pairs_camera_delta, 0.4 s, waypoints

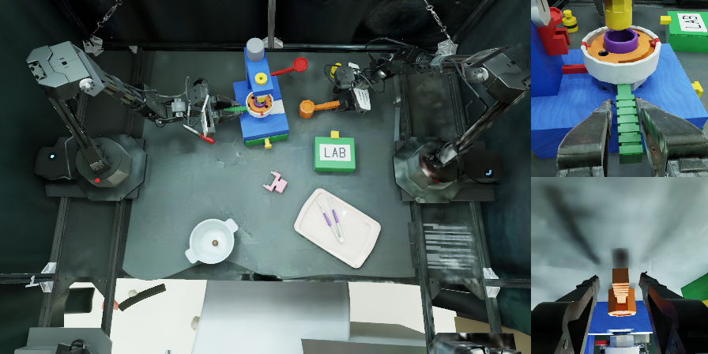R 218 -230 1066, -59 33 74, 16 94 -29, 42. L -80 -195 989, 95 -10 29, 18 95 -26, 16. Camera 983, 1 -27 -96

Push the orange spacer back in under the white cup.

R: position x=-3 y=+2 z=-1 rotation rx=+0.3 ry=-0.4 rz=-1.0 grip=-1 | L: position x=+4 y=-2 z=-2 rotation rx=-0.6 ry=-0.2 rz=+0.4 grip=-16
